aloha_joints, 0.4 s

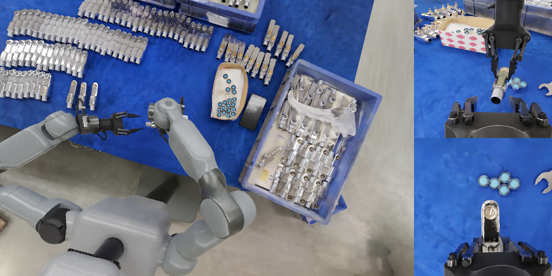R joints 70 72 -105 92 -107 30 56, 436 10 105, -8 23 -97, -98 -20 3, 29. L joints 133 13 -104 -122 -75 36 26, 420 104 152, 33 -71 -62, -91 -42 1, 56. Camera 398 -209 1053, 4 1 -100, 26 -97 0
[2.313, 0.232, -1.820, -2.124, -1.314, 0.626, 0.462, 0.62, 1.226, 1.255, -1.824, 1.598, -1.872, 0.518, 0.969, 0.32]

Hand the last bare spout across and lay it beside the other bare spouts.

[2.253, 0.318, -1.778, -2.056, -1.271, 0.606, 0.582, 0.62, 1.247, 1.354, -1.831, 1.518, -1.960, 0.446, 1.084, 0.00]
